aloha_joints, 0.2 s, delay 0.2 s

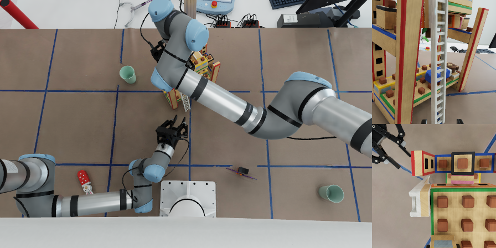R joints 45 -11 63 -124 114 287, 591 -2 274, -9 -25 -96, 85 48 -20, 32. L joints -7 -120 -87 -151 -36 -53, 414 41 109, 86 -33 -39, -29 -95 14, 39. Camera 143 -10 1103, 24 2 -97, 1 -100 -2
[-0.129, -2.091, -1.510, -2.629, -0.634, -0.928, 0.45, 0.780, -0.186, 1.097, -2.173, 1.995, 5.012, 0.36]

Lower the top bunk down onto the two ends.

[-0.136, -2.098, -1.497, -2.635, -0.640, -0.927, 0.45, 0.783, -0.179, 1.088, -2.178, 1.997, 5.006, 0.00]
